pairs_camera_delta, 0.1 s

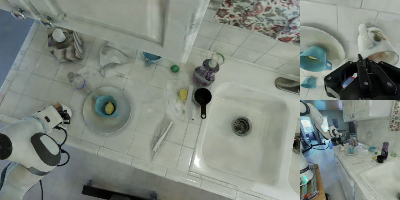R -360 53 888, 8 -20 98, -98 -19 4, 9. Camera 1191, 0 -22 -97

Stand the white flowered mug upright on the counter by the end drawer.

position x=+0 y=-9 z=+10 rotation rx=+0.9 ry=+0.3 rz=+0.3 grip=-9
